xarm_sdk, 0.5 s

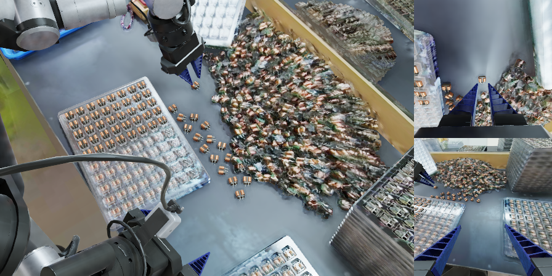R 245 -215 131, 81 12 -57, 13 -99 -3, 103. L 507 154 35, 17 -12 -98, 97 18 15, 26. Camera 115 -467 914, 30 44 -85, 82 -57 0
right.set_servo_cartesian([245.4, -215.4, 130.7, -177.5, -54.9, 5.7])
right.set_gripper_position(850)
left.set_servo_cartesian([507.4, 153.9, 34.8, 171.4, 8.7, 99.3])
left.set_gripper_position(214)

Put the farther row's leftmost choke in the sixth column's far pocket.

left.set_servo_cartesian([507.0, 154.0, 17.3, 171.1, 7.7, 97.8])
left.set_gripper_position(197)
